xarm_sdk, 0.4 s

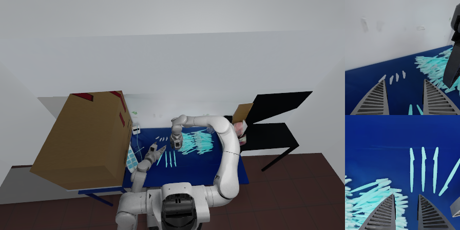R 459 -45 103, 1 0 -100, 0 100 0, 49. L 483 88 119, 77 -35 -53, -41 -91 -1, 79. Camera -129 22 1303, 61 -4 -79, -8 -100 -1
right.set_servo_cartesian([459.1, -45.0, 102.8, -179.8, 0.4, 179.9])
right.set_gripper_position(348)
left.set_servo_cartesian([482.8, 87.8, 118.6, -179.0, -57.9, -25.4])
left.set_gripper_position(556)

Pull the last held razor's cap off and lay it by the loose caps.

right.set_servo_cartesian([459.2, -43.0, 104.6, -180.0, 0.3, 179.9])
right.set_gripper_position(358)
left.set_servo_cartesian([480.2, 84.5, 120.8, -179.7, -58.1, -25.2])
left.set_gripper_position(570)
